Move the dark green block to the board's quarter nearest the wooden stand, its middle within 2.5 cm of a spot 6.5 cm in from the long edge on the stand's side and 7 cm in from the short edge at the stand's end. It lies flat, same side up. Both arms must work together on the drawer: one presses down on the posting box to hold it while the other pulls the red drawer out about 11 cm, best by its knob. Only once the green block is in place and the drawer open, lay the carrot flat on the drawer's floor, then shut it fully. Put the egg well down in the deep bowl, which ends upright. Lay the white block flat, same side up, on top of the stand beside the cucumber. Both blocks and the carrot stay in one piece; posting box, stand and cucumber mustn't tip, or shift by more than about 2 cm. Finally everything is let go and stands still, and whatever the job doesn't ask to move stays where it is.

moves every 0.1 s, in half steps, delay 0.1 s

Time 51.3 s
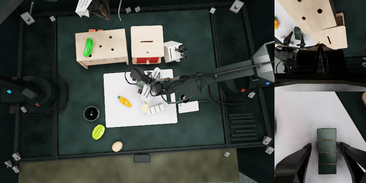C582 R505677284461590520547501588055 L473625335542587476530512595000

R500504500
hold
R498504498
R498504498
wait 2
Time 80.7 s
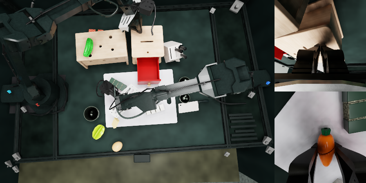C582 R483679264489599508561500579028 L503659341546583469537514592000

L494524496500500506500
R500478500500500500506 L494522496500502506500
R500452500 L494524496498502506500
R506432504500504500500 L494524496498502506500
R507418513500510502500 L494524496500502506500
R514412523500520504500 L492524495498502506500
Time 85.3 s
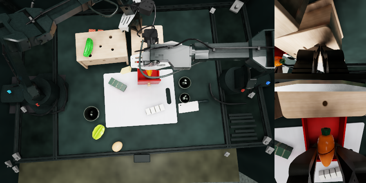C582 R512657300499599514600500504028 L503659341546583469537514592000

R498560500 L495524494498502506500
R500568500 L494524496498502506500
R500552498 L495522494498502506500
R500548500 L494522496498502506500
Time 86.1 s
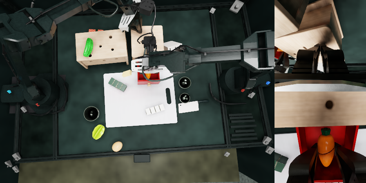C582 R511670300498599514600501504028 L503659341546583469537514592000

R502532498 L494524496500502506500
R502534498 L495524494500502506500
R502532498 L495524494498500506500
R502532498 L494524496498500506500
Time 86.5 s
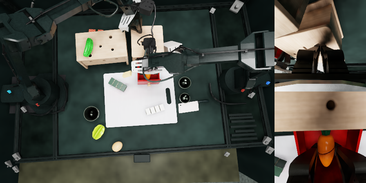C582 R511673300498599514600501504028 L503659341546583469537514592000

R502532498 L494524496498502506500
R500526500 L494524496498502506500
R502522498 L494522496500500506500
R502518498 L494524496500502506500
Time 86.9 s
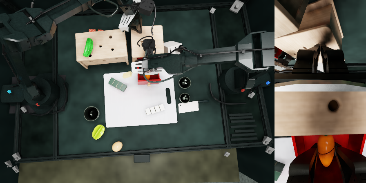C582 R511675300498599514600501504028 L503659341546583469537514592000

R502514498 L494524496500502506500
R502514498 L494524496498502506500
R502514498 L494524496498502506500
R502510498 L495522494500502506500
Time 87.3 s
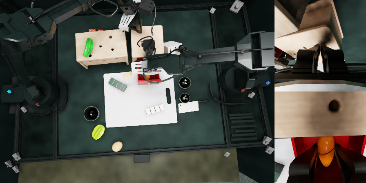C582 R511676300499599514600501504028 L503659341546583469537514592000

R502508498 L493524493498502506500
L494522496500502506500
L494524496498502506500
L494524496498502506500
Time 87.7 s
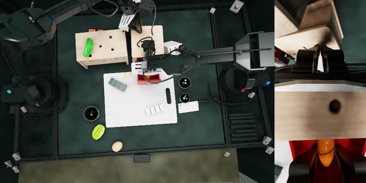C582 R512677300500599514600500504028 L503659341546583469537514592000

L494524496498500506500
L493524493498502506500
L494524496498502506500
R500500500500500502514 L494524496498502506500
R500500502500502502510 L494522496500502506500
R498496500500500502506 L493524493498502506500
L494524496498502506500
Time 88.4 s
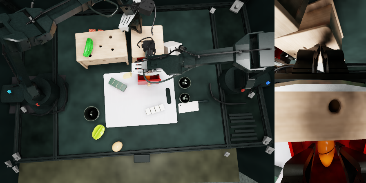C582 R512678300499599514600500503039 L503659341546583469537514592000

L494524496498502506500
L494522496500500506500
R498472500 L495524494498502506500
R498446500 L495524494498502506500
R494422498 L494524496498502506500
R492410497 L494522496498500506500
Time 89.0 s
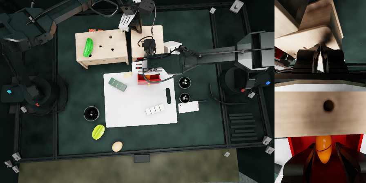C582 R512674300501599514600499503039 L503659341546583469537514592000

R493408491504500504500 L494522496500502506500
R493408489506500504500 L494522496500502506500
R495422467516498505500 L494524496498500506500
R496436446524498506500 L494524496498502506500
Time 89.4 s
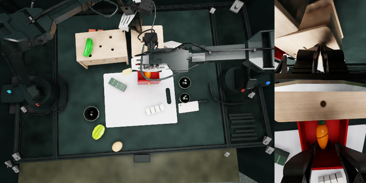C582 R513660299501599517600499502039 L503659341546583469537514592000

R498460426532498505500 L494524496498502506500
R498476420534496505500 L494522496500502506500
R498500428536496505500 L493524493498502506500
R497522434538496503500 L494522496498502506500
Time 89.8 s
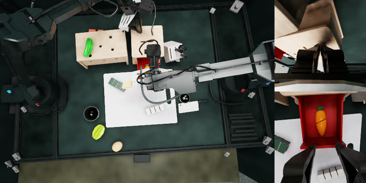C582 R513655287499594534600500502039 L503659341546583469537514592000

R498548452538498501500 L494524496498502506500
R499562462534498501500 L494522496498502506500
R500572494524498498500 L494524496498500506500
R499572518514498499500 L494524496498500506500
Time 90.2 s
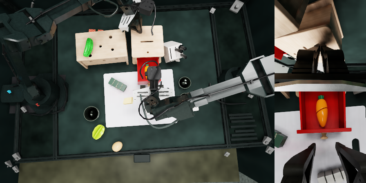C582 R513662278498586552600501503039 L503659341546583469537514592000

R498550552508500499500 L494522496498502506500
R498528574 L494522496498502506500
R497512588 L494522496500500506500
R497502590 L494524496498500506500
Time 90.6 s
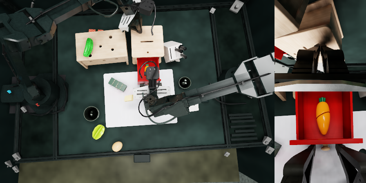C582 R513670285497583555600500504039 L503659341546583469537514592000

R497494588 L494524496498502506500
R497492584 L494526496497502508500
R499492562 L495524494498502506500
R500492550 L494524496498502506500
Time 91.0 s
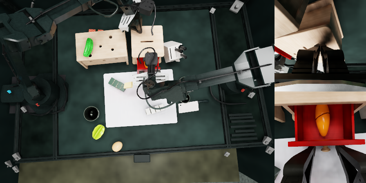C582 R512671299498583555600500504039 L503659341546583469537514592000

R496492544 L494524496498500506500
R498492544 L495524494498502506500
R499494542 L494522496500502506500
R499494536 L494522496500502506500
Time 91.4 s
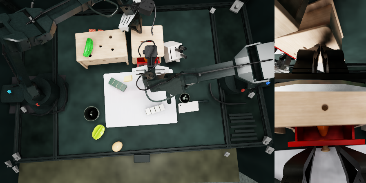C582 R512671305498583555600500504039 L503659341546583469537514592000

R500492530 L494522496498502506500
R500494522 L494524496498500506500
R500492520 L494522496500500506500
R500492522 L494522496498502506500
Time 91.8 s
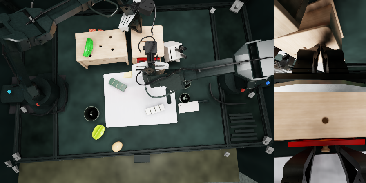C582 R512671309498583555600500504039 L503659341546583469537514592000

R500492526 L494526496498502506500
R500494526 L493526493497502508500
R500492520 L494522496498502506500
R501492514 L494522496498502506500
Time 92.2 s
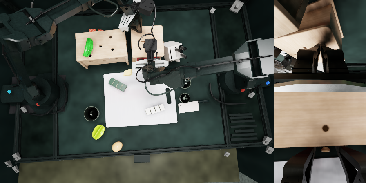C582 R512671311498583555600500504039 L503659341546583469537514592000

R499492510 L494524496498500506500
R501494510 L495524494498502506500
R501492512 L494522496498502506500
R499492512 L495522494498502506500
R499492510 L494524496498500506500
R499494510 L494524496498500506500
R499494510 L494524496498502506500
R499494510 L495524494500502506500
R501496508 L494522496498502506500
R501498508 L495524494498502506500
R501498508 L494524496498502506500
R499498508 L494524496500502506500
R501498508 L494522496498500506500
R501498508 L494522496498502506500
R499498508 L494524496498502506500
R501498508 L494522496498502506500
R502498506 L493524493498502506500
R501498508 L494524496498500506500
R500498506 L495522494498502506500
R500498506 L495522494498502506500
R501498508 L494522496498502506500
R501498508 L495522494500502506500
R501498508 L493524493498502506500
R501478492 L494524496498502506500
R500458474 L494524496498502506500
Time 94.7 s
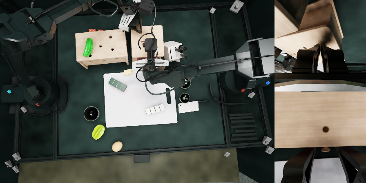C582 R512670311498583556600500504039 L503659341546583469537514592000

R494452449500490500517 L494524496500502506500
R486458427498480502517 L495524494497502508500
R476476406496464502510 L494496496500502506500
R469492391496452502500 L492472495500500506500
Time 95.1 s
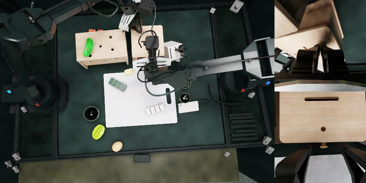C582 R512662309496582557600499509054 L503659341546583469537514592000

R467504391496448502500 L483450493500500506540
R471508393496450502500 L474428494502500504540
R474512396494450500500 L456420494506498498540
R477510394494448498500 L440426495508494497525
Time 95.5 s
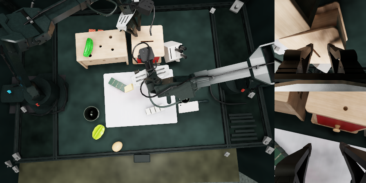C582 R507660297480582554594500535055 L499655338541585467537518591036

R476510396494450498500 L424444496508492499512
R479514392496450498500 L418454499508490501500
R481514390494450500500 L416458497508490501500
R481512390494448500500 L416460495508492499500
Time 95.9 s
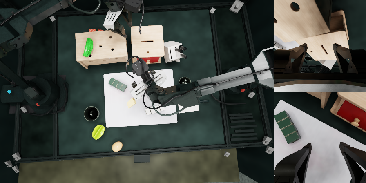C582 R502660286466582547580499560055 L487648336541586471534515593054

R481512390494450498500 L416462493508492501500
R483512392494450498500 L416466495508492501500
R483512390492450499500 L416466493508492501500
R481512388492450499500 L416468493506492500500
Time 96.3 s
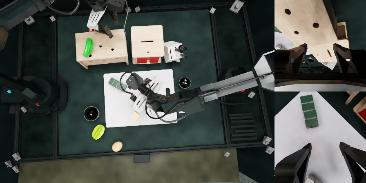C582 R498660275455582536560498580055 L474642334541588476530512595054

R481510388492450499500 L416470491506492502500
R479510384492450499500 L416472491506492502500
R479512384492450497500 L416472491506492502500
R481514382492450497500 L416472491506492502500
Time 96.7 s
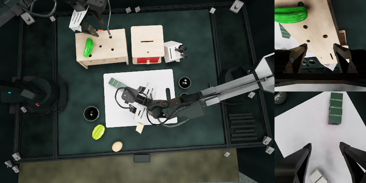C582 R493659264447582522535497594055 L460638332541589481526509596054

R483516384492452497500 L416474491504492502500
R481514382490452497500 L416476491504492502500
R481514382490452497500 L416476491504492502500
R484512380490450497500 L417478489504492504500
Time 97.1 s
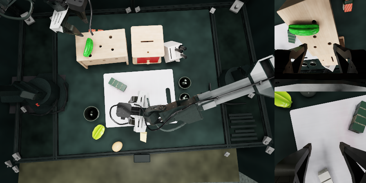C582 R489660252444582507507496600055 L446633330541590485523506597054

R484512380490450497500 L419476489506490504500
R486510380490452497500 L417480487504492504500
R488512381488452497500 L417480489504492502500
R488508381488452497500 L417480489502490502500
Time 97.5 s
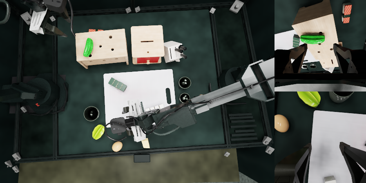C582 R484660241445583492479495598055 L432629327540591491519502598054

R488506379488454497500 L421482490502490504500
R490506381488454497500 L427484490502492504500
R500508402490468497500 L454492494
R502508406490472497500 L476498498
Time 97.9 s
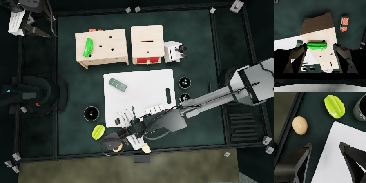C582 R480660230449583478454496589055 L420625325538592495515499599054

R502510406490470495500 L494504502
R502510406490470495500 L496504502
R509508418490480495500 L496504502
R510514429490486497500 L496504502
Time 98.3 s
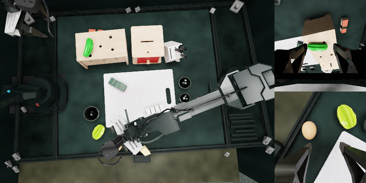C582 R478661223454584471441496581055 L418624325538592495515499599054

R509520435490490497500 L496504504
R509522437490492497500 L498504504
R509518437490492499500
R509516437490492499500
